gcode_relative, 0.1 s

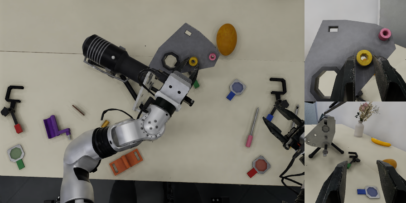R 289 -280 181, 68 73 -1, 72 -67 17, 34. L 381 -69 259, 86 -51 -5, -51 -85 -10, 20. Camera 144 13 840, 25 1 -97, 3 -100 0

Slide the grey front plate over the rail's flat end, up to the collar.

T1 G91 G1 X0.0 Y0.0 Z0.0 A0.0 B0.0 C0.0 S34.7
T2 G91 G1 X-4.6 Y-5.1 Z-4.5 A-0.1 B0.7 C-0.8 S0.0
